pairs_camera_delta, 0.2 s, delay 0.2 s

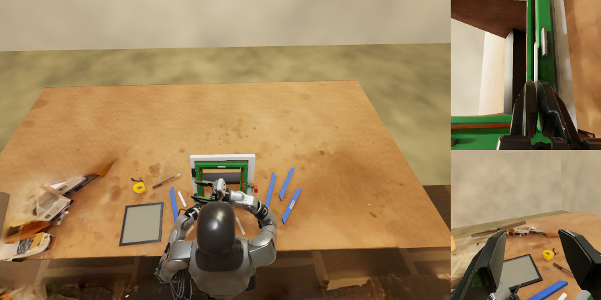R -116 154 776, -96 -24 -11, 11 -75 65, 56. L -70 260 977, 65 -28 71, -2 92 39, 2. Camera 1034, 0 -55 -84

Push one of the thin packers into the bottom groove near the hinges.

R: position x=+0 y=+0 z=+0 rotation rx=+0.0 ry=-0.1 rz=+0.0 grip=+1 | L: position x=-2 y=-2 z=+1 rotation rx=-0.1 ry=-0.3 rz=-0.5 grip=+12
